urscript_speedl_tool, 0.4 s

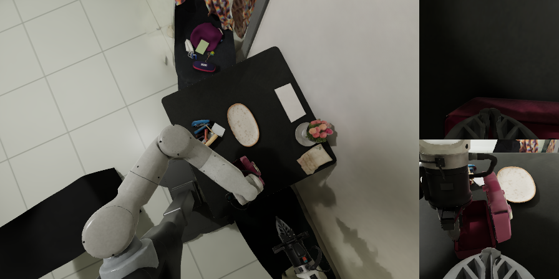R 283 735 -278, -37 50 78, 91 0 43, 0. L 158 890 -176, 4 99 -16, -56 15 81, 0. Camera 940, 1 100 7, 100 -1 0

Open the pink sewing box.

speedl(in_tool([0.000, 0.000, 0.000, 0.00, 0.00, 0.00]), a=5) # right
rq_move(255) # right
speedl(in_tool([0.001, 0.000, 0.001, 0.00, 0.00, 0.00]), a=5) # left
rq_move(255) # left
